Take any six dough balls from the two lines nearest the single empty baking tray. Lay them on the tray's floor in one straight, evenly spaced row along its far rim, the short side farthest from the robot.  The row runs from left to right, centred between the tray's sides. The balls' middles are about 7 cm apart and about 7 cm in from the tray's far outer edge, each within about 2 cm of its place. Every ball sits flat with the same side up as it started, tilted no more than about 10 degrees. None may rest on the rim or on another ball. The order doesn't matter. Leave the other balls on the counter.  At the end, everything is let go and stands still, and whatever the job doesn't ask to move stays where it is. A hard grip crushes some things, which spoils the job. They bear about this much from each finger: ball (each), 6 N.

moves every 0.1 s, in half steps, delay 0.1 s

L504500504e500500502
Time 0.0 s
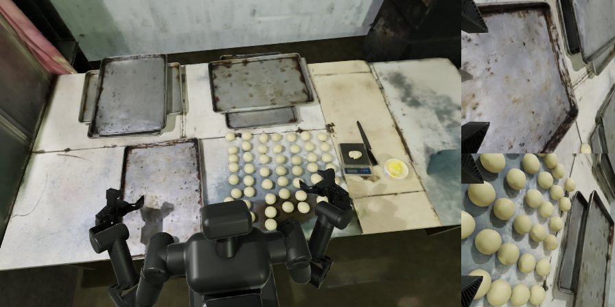C562 R591806382462557573589500546108e571797269 L374808363523559578596502471109e402790246

L511500517502500498500e500504508
L524500533506502494500e501506516
L540498550510504493500e503510524
L553498565511504489500e502514532
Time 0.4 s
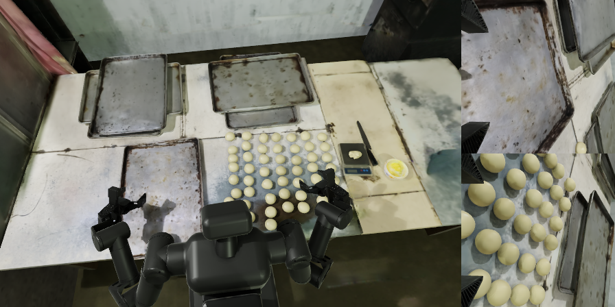C562 R591806382462557573589500546108e571797269 L377808367524556579596500470109e402791248

L568496579513504487500e504516542
L580494590515504485500e506516548
L595488595515504483500e505516552
L609484600513506481500e505516560
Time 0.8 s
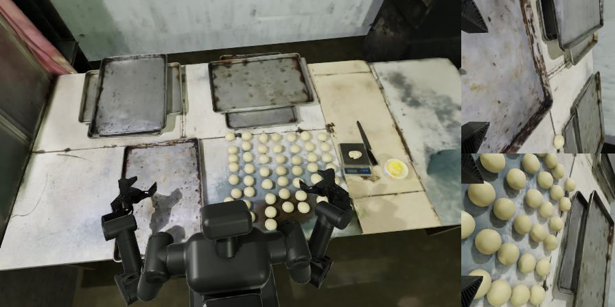C562 R591806382462557573589500546108e571797269 L390807383530546584595494469109e403794256

L621480600513508481500e507514566
L631476601511506481500e509512571
L643472595509506480500e510508575
L654470588505508480500e510504579
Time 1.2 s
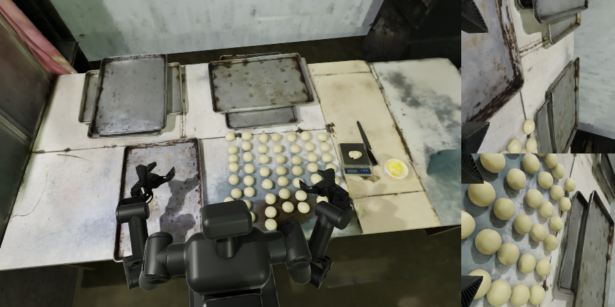C562 R591806382462557573589500546108e571797269 L414803403538534586592484465109e404796269

L658470578503510482500e510500581
L661472566499510484500e510496581
L664478552497508488500e512492579
L662484538492508492500e512488579
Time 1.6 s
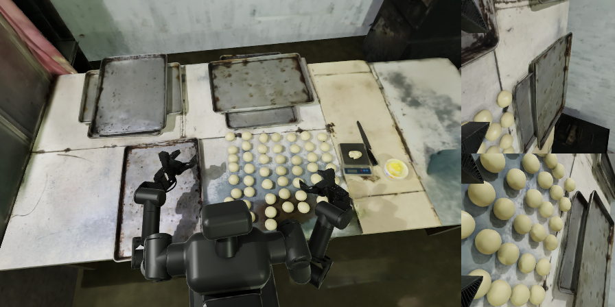C562 R591806382462557573589500546108e571797269 L445798418546529584588473461109e406796284

L659494524490510496500e512484579
L650502513488510501500e512480577
L638514501486508507500e510476575
L623520490485506511500e511472571
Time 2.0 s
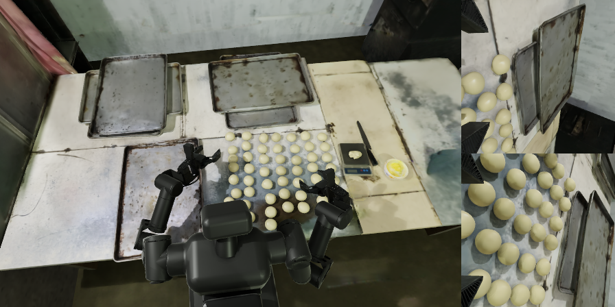C562 R591806382462557573589500546108e571797269 L471798422550533580586468460109e408794297

L605530481483506515500e511470565
L587538474483506519500e511470561
L569542471485504523500e509468557
L552548471487502525500e508468550
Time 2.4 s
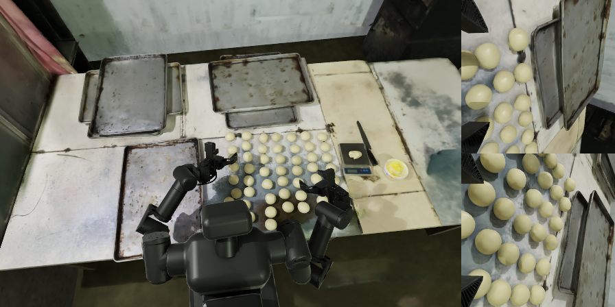C562 R591806382462557573589500546108e571797269 L492804419548548574588471461109e410788310

L533548472489502527500e506468546
L517546473489500527500e506470540
L507540476491500526500e506472536
L499536480493500524500e505474530
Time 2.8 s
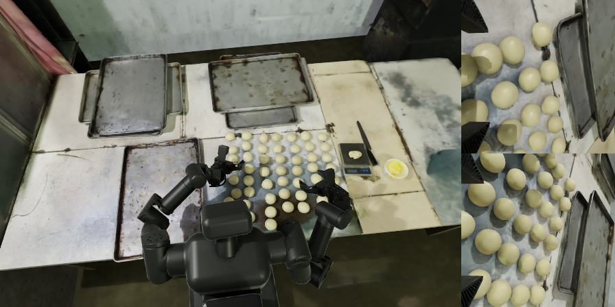C562 R591806382462557573589500546108e571797269 L499816412536564568592486464109e412782319

L493530486495498522500e503478524
L491524490497498518500e503482520
L492516492497498514500e503486514
L494510496498500508500e502492508
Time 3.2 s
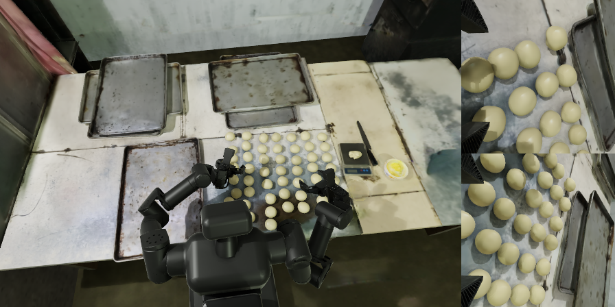C562 R591806382462557573589500546108e571797269 L498821409526571565594498465109e412778324

Le502496504
hold
hold
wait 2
L500504500500500500461
